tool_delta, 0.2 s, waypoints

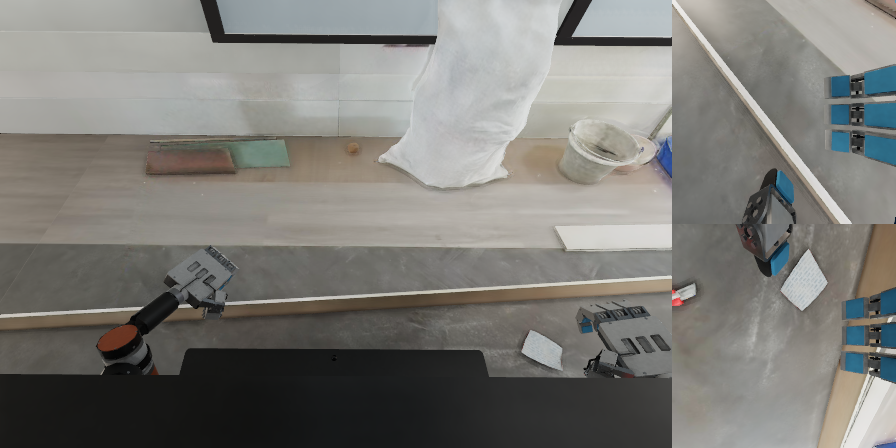R 609 782 186, 29 94 -17, -55 2 -83, 82, tips -100 -51 144, -126 -150 145, -99 -167 142, -71 -183 139. L -339 831 345, -48 87 -12, -5 11 99, 56, tips -101 60 139, -108 130 141, -80 144 139, -51 156 134. Base. Camera 953, 0 81 59, 100 0 0

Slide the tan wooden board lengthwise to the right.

R500500500500500500504t500500500i500500500m500500500r500500500 L527493468499500501517t500497501i495508502m495508502r496508503 B500500500
